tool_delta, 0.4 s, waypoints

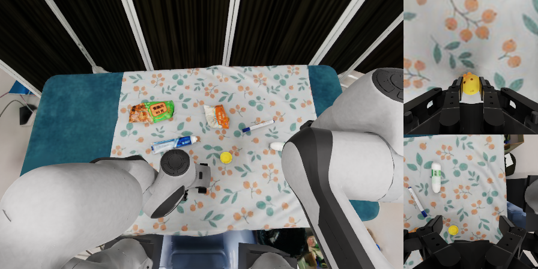R 259 562 149, 2 100 -3, -8 -3 -100, 85. L -66 826 123, 0 100 -1, -6 -1 -100, 24. Camera 870, -1 93 37, 100 1 0

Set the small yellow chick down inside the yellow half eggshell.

L548468440502501501476
